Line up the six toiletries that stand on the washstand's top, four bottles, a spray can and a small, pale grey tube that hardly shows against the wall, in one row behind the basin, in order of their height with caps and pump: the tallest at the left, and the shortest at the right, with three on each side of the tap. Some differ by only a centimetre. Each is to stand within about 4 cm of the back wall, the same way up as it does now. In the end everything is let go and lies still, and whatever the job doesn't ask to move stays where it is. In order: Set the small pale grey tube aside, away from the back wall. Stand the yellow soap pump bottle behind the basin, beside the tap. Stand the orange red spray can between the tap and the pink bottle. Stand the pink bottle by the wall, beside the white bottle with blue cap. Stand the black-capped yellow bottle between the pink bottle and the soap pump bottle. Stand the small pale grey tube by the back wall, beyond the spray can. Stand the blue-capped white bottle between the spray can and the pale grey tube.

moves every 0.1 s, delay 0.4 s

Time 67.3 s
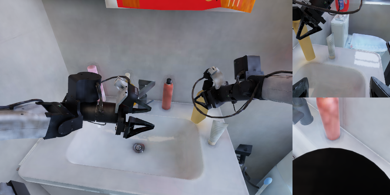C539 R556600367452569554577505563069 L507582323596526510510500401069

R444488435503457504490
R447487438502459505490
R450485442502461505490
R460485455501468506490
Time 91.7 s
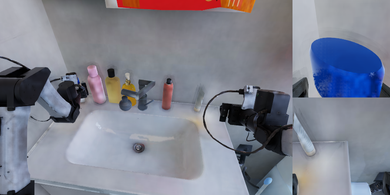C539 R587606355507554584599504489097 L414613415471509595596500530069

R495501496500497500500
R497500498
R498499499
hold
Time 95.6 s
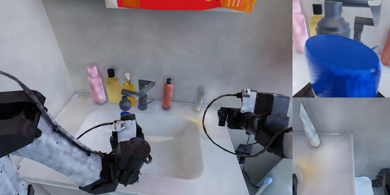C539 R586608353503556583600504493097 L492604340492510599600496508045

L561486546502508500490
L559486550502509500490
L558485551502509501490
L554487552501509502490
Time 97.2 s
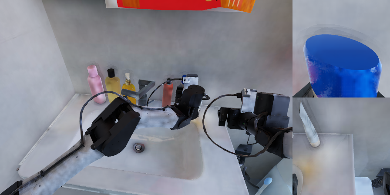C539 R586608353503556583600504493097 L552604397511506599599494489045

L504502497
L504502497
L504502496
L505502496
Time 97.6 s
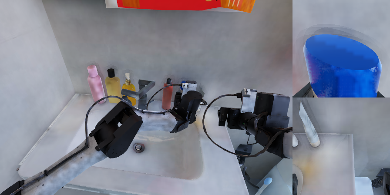C539 R586608353503556583600504493097 L552613398512509599599499488045

L504502496
L504502497
L504502497
L503502497
L502502498
L502502499
L501502499
L501502499
L501502499
L501502499
hold
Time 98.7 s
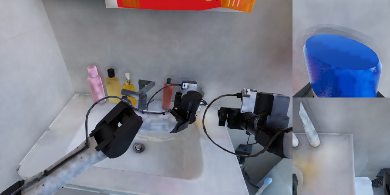C539 R586608353503556583600504493097 L553613398513509599599499487045

L501502499
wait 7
L500501499500500501531
L500501499499500501531
L500501499499500501524
hold
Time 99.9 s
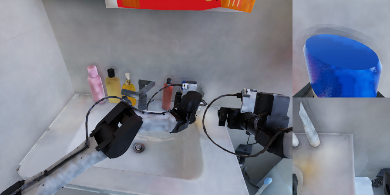C539 R586608353503556583600504493097 L553613398513509599599499487045

L497499503
L497498503
L497497503
L497496497
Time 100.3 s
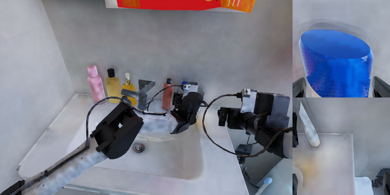C539 R586608353503556583600504493097 L554614397514509599599500486074

L497496491501499498500
L495495477
L494485467502499497500
L495466450504499494500
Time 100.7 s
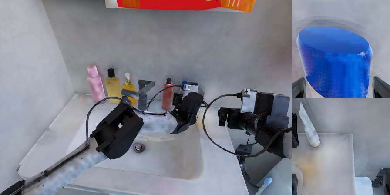C539 R586608353503556583600504493097 L554614397514510599599501486074

L496444441506499489500
L495433447507498486519
L494432458507497486519
L491442472506495487515
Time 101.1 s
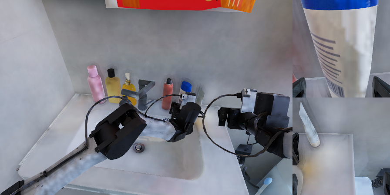C539 R586608353503556583600504493097 L551627390513517598598509485074

L488454479504495491506
L488466489503495493500
L490472495503496494500
L493473499503496493500
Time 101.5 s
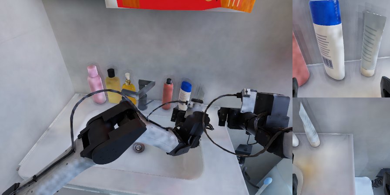C539 R586608353503556583600504493097 L553617371518514597598506481094

L494474499502497494500
L495474499502497494500
L495474499502498494500
L496476499502498494500
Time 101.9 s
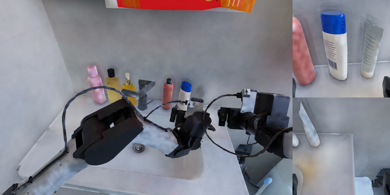C539 R586608353503556583600504493097 L551613369515512598599505484097

L498483499502499496500
L500493499
L500502499
L501505499
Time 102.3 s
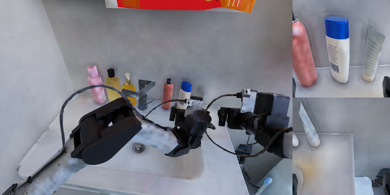C539 R586608353503556583600504493097 L549610369514511598599502486097

L500506500
L501505500
L501505500
L501504500
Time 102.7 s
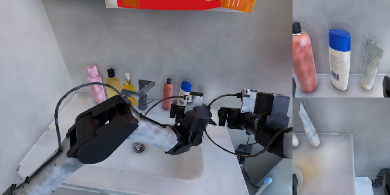C539 R586608353503556583600504493097 L549605368513508599599498487097

L501504500
L501504500
L501504500
L500504500
L501504500
L501504500
L501504500
L501504500
L500503500
L500504500
L500503500
L501503500
L500503500
L500503500
L500503500
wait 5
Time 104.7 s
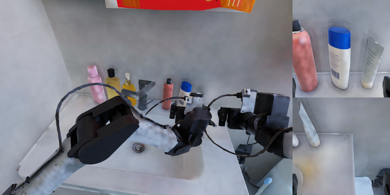C539 R586608353503556583600504493097 L549606368513509599599499487097

done
